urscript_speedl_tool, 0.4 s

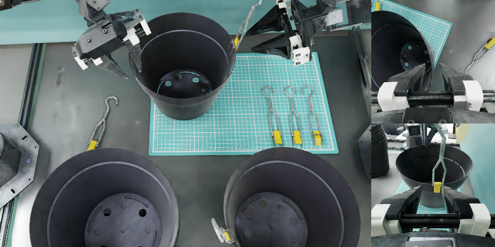R 136 572 486, -96 24 -13, -14 -3 99, 38. L -127 585 424, 35 90 -25, -89 24 -39, 27. Camera 767, -2 89 45, 100 2 0

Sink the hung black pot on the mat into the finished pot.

speedl(in_tool([0.004, -0.090, 0.028, -0.11, -0.38, -0.26]), a=5) # right
rq_move(81) # right
speedl(in_tool([0.091, 0.063, -0.051, -0.10, 0.06, 0.28]), a=5) # left
rq_move(128) # left
